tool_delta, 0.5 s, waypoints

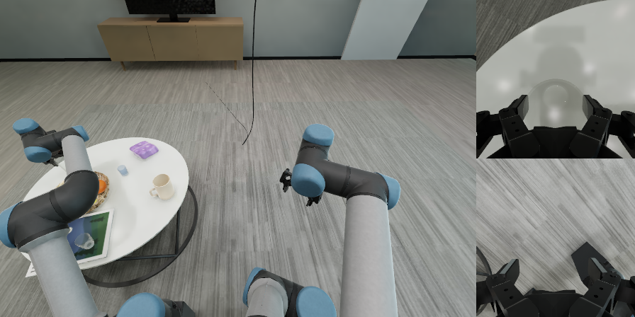R 217 630 419, 1 100 -1, 76 -1 -65, 85. L -921 798 749, -13 97 20, 85 0 53, 68. Camera 881, 0 72 70, 100 0 0

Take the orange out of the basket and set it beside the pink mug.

R500500500 L503502466500500500516
